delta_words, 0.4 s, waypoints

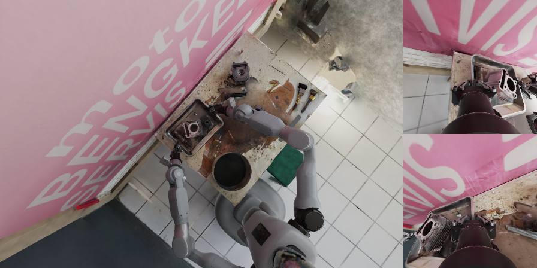R 37 1445 284, -73 65 24, 62 47 63, 12. L -147 1442 51, -4 78 62, 63 -47 62, 12. Camera 1499, 1 100 8, 100 -1 0

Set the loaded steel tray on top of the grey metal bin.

R right 43 up 142 near 51 tipaway 0 close 12 L right 42 up 142 near 50 tipaway 0 close 12
